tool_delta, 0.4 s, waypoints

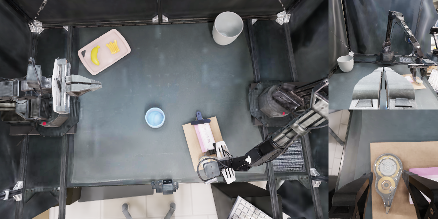R 185 865 -49, -47 88 -6, -25 -7 97, 46. L -188 556 180, 100 2 8, 8 -3 -100, 0. Camera 897, 0 98 19, 100 0 0

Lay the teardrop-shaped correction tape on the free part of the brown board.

R494499508500501501494 L499499501500500500500
